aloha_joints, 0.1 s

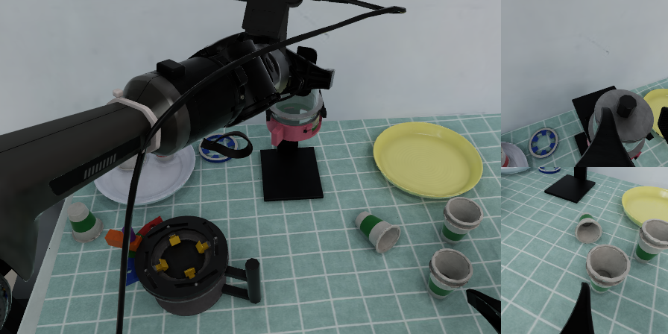R joints -13 83 -6 -49 -47 12, 267 -232 101, 75 45 -48, 52 -85 2, 75. L joints -37 110 -90 47 21 -55, 492 20 276, 85 -32 -42, -35 -94 1, 45. Camera 17 49 586, 68 4 -73, 1 -100 -4
[-0.646, 1.915, -1.573, 0.816, 0.374, -0.963, 0.45, -0.229, 1.449, -0.111, -0.856, -0.814, 0.213, 0.75]

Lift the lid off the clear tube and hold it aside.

[-0.646, 1.915, -1.573, 0.816, 0.374, -0.963, 0.45, -0.229, 1.455, -0.108, -0.862, -0.820, 0.217, 0.75]
